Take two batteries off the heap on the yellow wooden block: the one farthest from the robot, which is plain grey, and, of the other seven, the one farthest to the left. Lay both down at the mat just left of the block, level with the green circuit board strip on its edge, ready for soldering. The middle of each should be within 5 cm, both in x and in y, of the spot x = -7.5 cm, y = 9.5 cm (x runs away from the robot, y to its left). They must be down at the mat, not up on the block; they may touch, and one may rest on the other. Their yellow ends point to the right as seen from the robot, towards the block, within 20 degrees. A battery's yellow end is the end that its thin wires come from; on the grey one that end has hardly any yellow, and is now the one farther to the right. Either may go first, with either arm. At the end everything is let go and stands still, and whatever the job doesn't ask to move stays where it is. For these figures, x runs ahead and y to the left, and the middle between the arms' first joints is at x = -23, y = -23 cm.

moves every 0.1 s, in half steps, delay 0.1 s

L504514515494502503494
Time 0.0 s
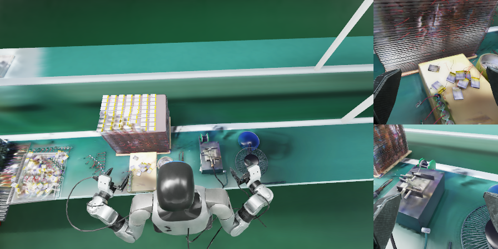C560 R560724328456525586590505544083e549733264 L423727321533524591594495467082e440737258

L508530531487506508494
L515552554476510513485
L521568571467514518488e451482518
L525582584461516521481e441478536
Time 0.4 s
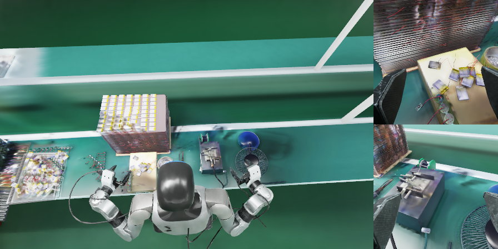C560 R560724328456525586590505544083e549733264 L425735329535537586593498463067e436736261

L530592589457518520486
L524584578461514517485
L518576561466512515490
L511556538474506511492
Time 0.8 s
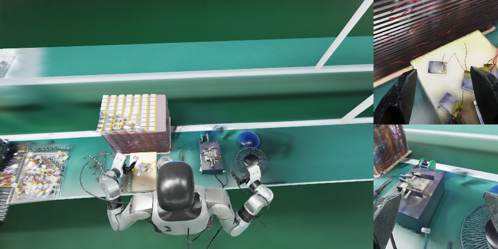C560 R560724328456525586590505544083e549733264 L430748343538559571589498454046e428733270

L507536525483504508500
L500516512493502505500
L497504508
L495496505
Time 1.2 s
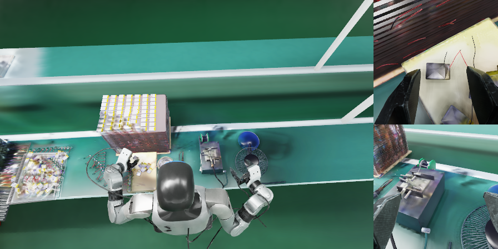C560 R560724328456525586590505544083e549733264 L431754346538566565588497452043e426733275

L495492505
L495492505
L495492505
L495492505
L495494503
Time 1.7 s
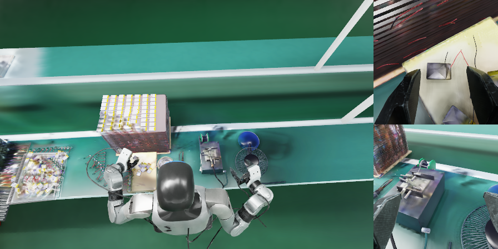C560 R560724328456525586590505544083e549733264 L431754346538566565587498452043e426733275

L498494502
hold
hold
hold
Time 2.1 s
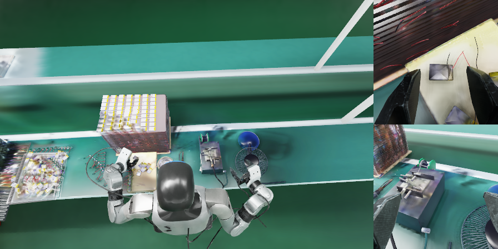C560 R560724328456525586590505544083e549733264 L430753347537565566588498452043e426733275

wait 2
L501510504
L503520510
L505526511
L505528507
L504526503
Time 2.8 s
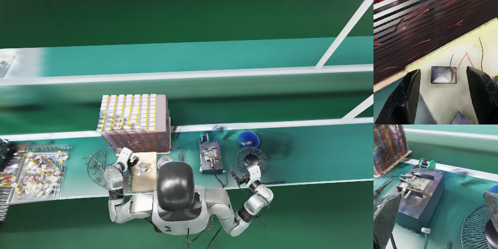C560 R560724328456525586590505544083e549733264 L431756348537565566588499452043e426733276

L504524501
L504520499
L504518499
L504514499498502500474
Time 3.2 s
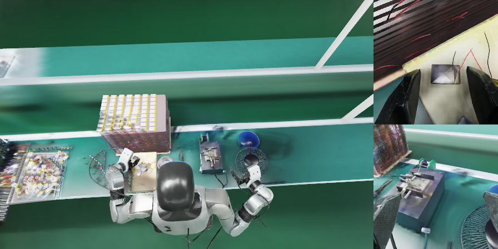C560 R560724328456525586590505544083e549733264 L430759348537565566588499452043e427734276

L504512499498502500474
L505510497496502497486
L505510495496500497490
L505510495496500497490
